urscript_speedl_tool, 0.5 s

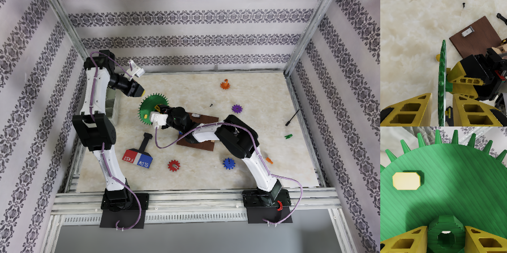R -170 836 569, -78 17 60, 28 -76 58, 30. L -220 724 597, 61 77 20, 62 -30 -73, 17. Camera 957, -1 87 50, 100 1 0

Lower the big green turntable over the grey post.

speedl(in_tool([0.002, 0.000, 0.000, 0.00, 0.00, 0.00]), a=5) # right
rq_move(205) # right
speedl(in_tool([0.000, -0.001, 0.000, -0.01, 0.00, 0.00]), a=5) # left
rq_move(209) # left
